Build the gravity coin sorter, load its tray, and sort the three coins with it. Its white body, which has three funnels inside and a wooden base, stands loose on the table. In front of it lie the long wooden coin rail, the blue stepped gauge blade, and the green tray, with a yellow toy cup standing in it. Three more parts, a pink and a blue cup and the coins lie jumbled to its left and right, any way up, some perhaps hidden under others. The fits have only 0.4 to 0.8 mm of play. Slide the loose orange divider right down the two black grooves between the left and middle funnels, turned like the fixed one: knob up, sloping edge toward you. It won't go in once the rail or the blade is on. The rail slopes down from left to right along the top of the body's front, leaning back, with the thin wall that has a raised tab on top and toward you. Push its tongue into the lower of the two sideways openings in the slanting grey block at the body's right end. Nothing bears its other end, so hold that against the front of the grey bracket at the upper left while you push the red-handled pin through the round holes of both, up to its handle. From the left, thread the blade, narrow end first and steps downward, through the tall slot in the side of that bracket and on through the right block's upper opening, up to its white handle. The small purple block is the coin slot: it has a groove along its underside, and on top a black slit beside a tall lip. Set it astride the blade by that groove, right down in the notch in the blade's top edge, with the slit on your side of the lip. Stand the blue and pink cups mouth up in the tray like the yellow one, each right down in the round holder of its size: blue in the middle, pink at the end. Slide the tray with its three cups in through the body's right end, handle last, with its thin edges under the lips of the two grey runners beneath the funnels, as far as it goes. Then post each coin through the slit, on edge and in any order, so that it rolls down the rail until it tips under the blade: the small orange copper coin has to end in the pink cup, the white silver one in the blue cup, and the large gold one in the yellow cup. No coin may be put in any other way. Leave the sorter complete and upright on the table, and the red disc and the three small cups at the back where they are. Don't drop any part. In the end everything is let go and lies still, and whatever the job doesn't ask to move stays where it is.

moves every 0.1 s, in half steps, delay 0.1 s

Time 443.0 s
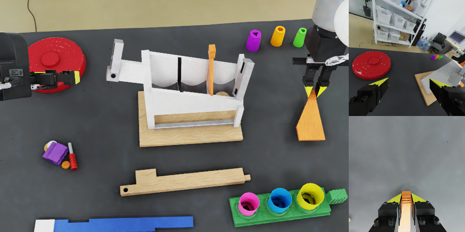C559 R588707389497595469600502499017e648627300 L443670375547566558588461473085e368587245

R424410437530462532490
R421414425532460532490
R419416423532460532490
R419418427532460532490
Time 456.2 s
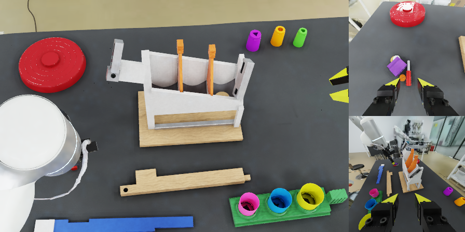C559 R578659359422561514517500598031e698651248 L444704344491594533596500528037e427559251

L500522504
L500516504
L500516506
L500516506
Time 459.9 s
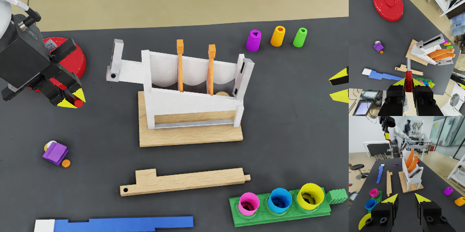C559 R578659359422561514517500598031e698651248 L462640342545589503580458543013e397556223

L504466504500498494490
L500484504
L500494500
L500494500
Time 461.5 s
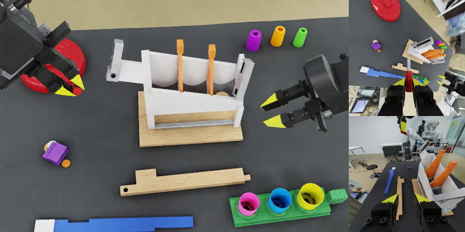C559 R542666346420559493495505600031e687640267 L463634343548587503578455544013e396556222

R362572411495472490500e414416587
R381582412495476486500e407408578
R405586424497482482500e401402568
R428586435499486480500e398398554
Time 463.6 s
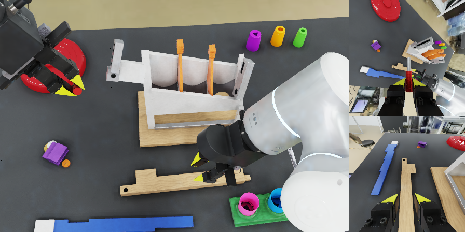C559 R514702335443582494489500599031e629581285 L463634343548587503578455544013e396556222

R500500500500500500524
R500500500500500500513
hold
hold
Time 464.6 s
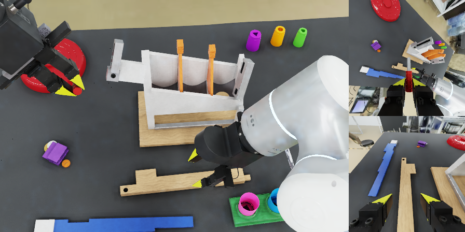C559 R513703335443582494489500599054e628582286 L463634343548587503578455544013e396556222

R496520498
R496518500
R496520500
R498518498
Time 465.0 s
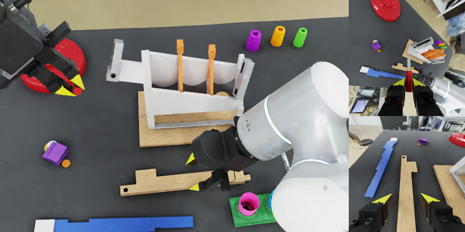C559 R512707334443582494489500599054e625583288 L463634343548587503578455544013e396556222

R498516500
R496516500
R496516500
R498512498
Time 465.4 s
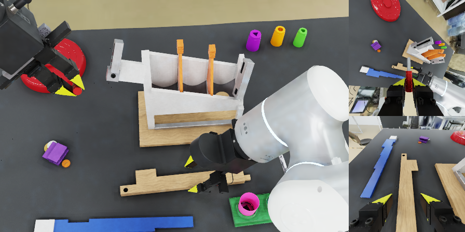C559 R511710334443582494489500599054e623585290 L463634343548587503578455544013e396556222

R500508500500500500465
R500504500500500500465
R500504500500500500478
R500502500500500500488
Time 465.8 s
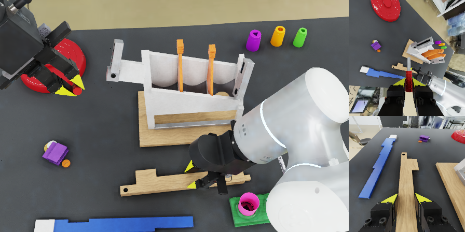C559 R511711334443582494489500599032e623585290 L463634343548587503578455544013e396556222

R500502500500500500488
R500502500500500500488
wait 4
R502480500502500500490
R500458502
R493430514516500507490
R484412525529500514490
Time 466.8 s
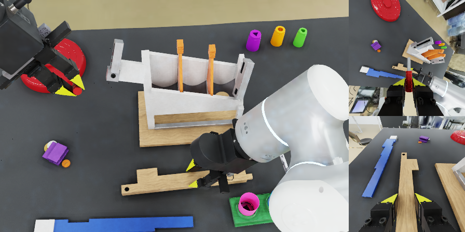C559 R511707335442582496490498599032e623583288 L463634343548587503578455544013e396556222

R486418527543496517490
R486426533551496519490
R488438531553498519490
R486444531553498517490
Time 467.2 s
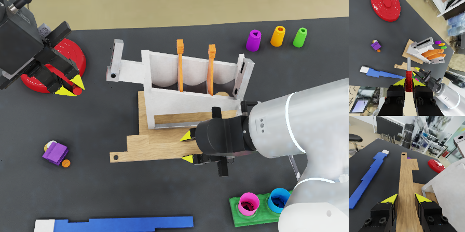C559 R507690343431571517492469595032e620576284 L463634343548587503578455544013e396556222

R484448529553498515490
R480444533553498517490
R478448533551498517490
R478448537549498519490
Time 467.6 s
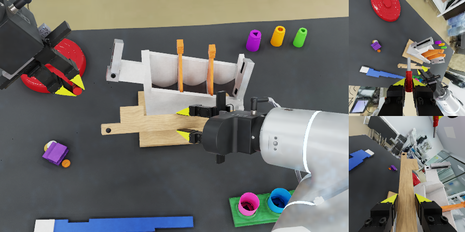C559 R504673352421543544501429570032e602577285 L463634343548587503578455544013e396556222

R480462533537498516490
R486476529529498512490
R494494526518500507490
R502514524506500504490
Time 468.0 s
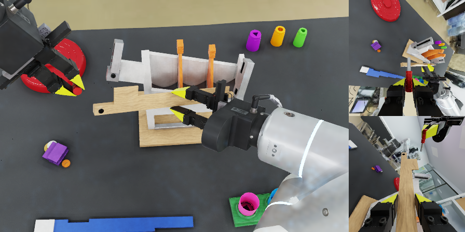C559 R502665359417521551508413549032e595584291 L463634343548587503578455544013e396556222

R507520522
R512522525
R509512515
R505504508
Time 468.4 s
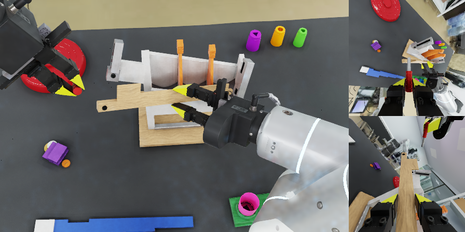C559 R503668362417520551509413548032e596589294 L463634343548587503578455544013e396556222

hold
R498496500
R498496500
R498496500
R498496500
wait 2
R502498498
R506496498
R508498499
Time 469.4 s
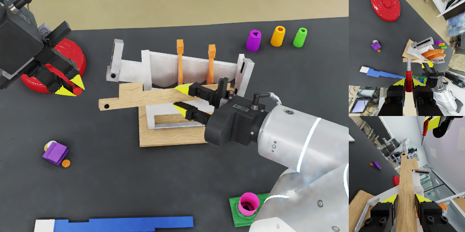C559 R503669363417519552509413548032e596590295 L463634343548587503578455544013e396556222

R508502501
R508504501
R510504501
R508504499
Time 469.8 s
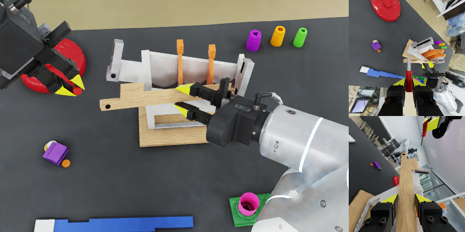C559 R504668363416519551509413548032e597590295 L463634343548587503578455544013e396556222

R508506497
R508506497
R508506499
R508504505498504500490
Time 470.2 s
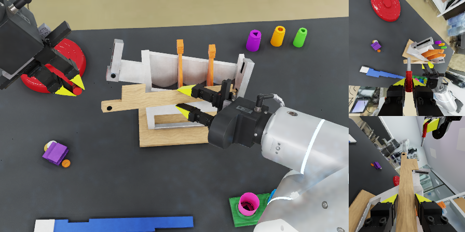C559 R505668362416519551509413548032e597590295 L463634343548587503578455544013e396556222

R505500510498506500490
R503500510498508500490
R499498508498506500490
R497498508498506502490
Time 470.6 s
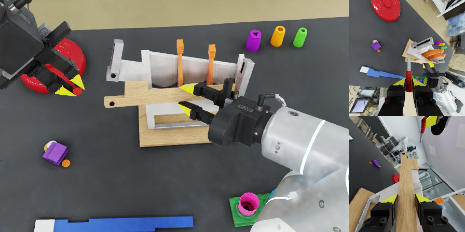C559 R506669364418520554511413549032e596589295 L463634343548587503578455544013e396556222

R499498510498506502490
R497498510498506502490
R499498510496506502490
R498500506
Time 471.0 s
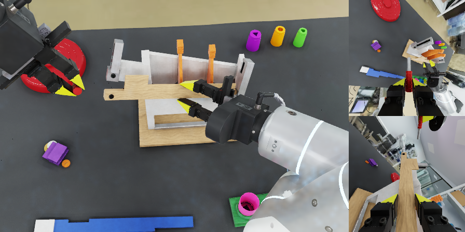C559 R506668366421520558515415550032e594589294 L463634343548587503578455544013e396556222

hold
hold
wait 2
R499498508498506500490
R501498514496510502490
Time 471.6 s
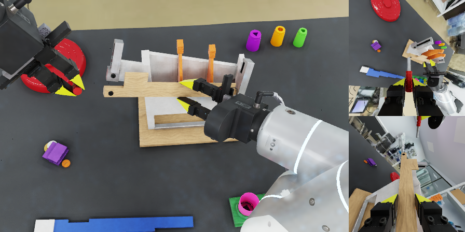C559 R506668367422520559516415551032e593589294 L463634343548587503578455544013e396556222

R497494512498510504490
R498496506500506502490
R498498504500504500490
R506500506498506500490
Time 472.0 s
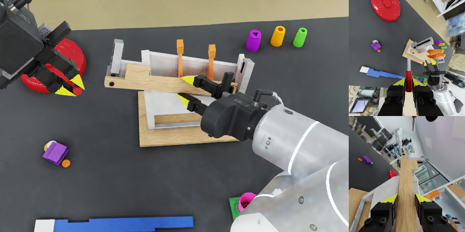C559 R506668369425520563521417551032e589588292 L463634343548587503578455544013e396556222

R506500504
R504500506498504500490
R505502508498506500490
R502500504
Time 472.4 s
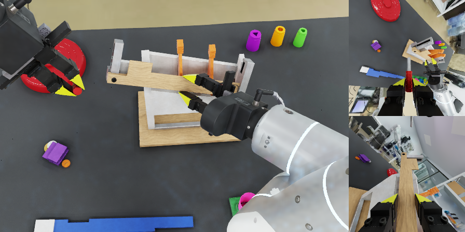C559 R507668370427521565522417552032e588587292 L463634343548587503578455544013e396556222

R500500502
hold
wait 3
L514514503
L528526508498500500490
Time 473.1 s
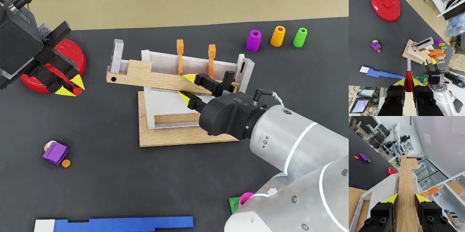C559 R507668370428522566523418552032e587587291 L463634343549587504578455544013e396556223

L552554507
L565574510494500500490
L564576506494500500490
L554568506
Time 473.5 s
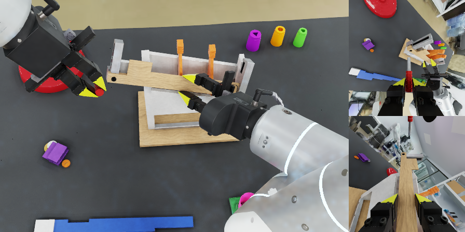C559 R507668370428522566523418552032e587587291 L470640346549587504577454544013e400556228

L529546512
L509532519
L496522528
L492518530
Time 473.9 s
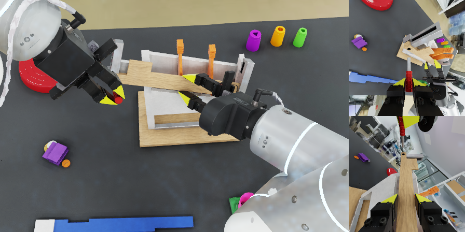C559 R507668370428522566523418552032e587587291 L477650348549587502577455545013e404557235

L497512518
L499506508
hold
hold
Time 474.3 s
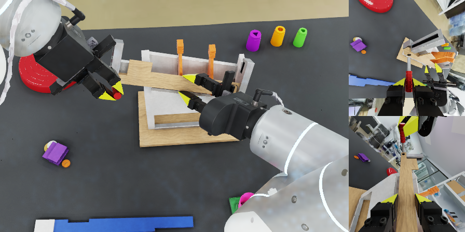C559 R507668370428522566523418552032e587587291 L476651352549587503577455545013e405558238

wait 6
L498504504
L497508508
L498506506
L500504506
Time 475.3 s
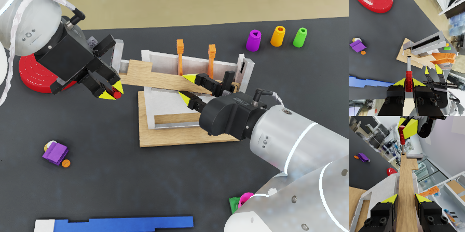C559 R507668370428522566523418552032e587587291 L476652353549587502577455545013e405558239

L500504506
L498506506
L498506504
L498504504
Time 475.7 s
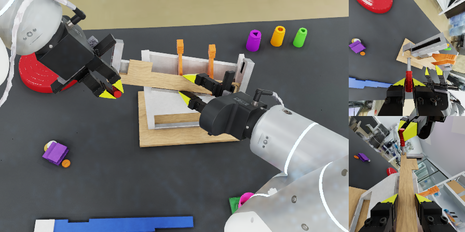C559 R507669370428522566523418552032e587587291 L476653354549587502577455545013e405559240

L496506506
L498504504
L498502502
hold
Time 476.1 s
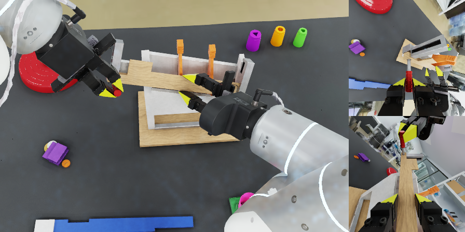C559 R507669370428522566523418552032e587587291 L475654355549587503577455545013e405559241

hold
L498504506
L495506510
L495506510498502500490
L497504508
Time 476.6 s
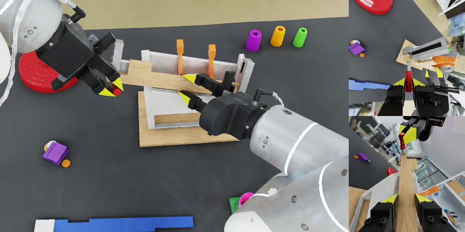C559 R507669370428522566523418552032e587587291 L475654356549587502577455545013e406560242

L497506510
L498504506
L498504506
L497506508
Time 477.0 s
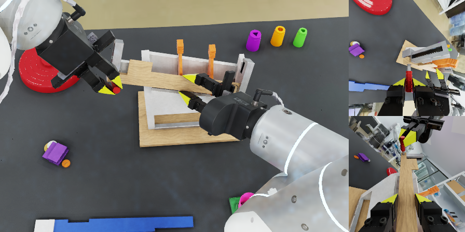C559 R507669370428522566523418552032e587587291 L475655358549587501578455545013e406560244

L498504506
L498502504
hold
hold
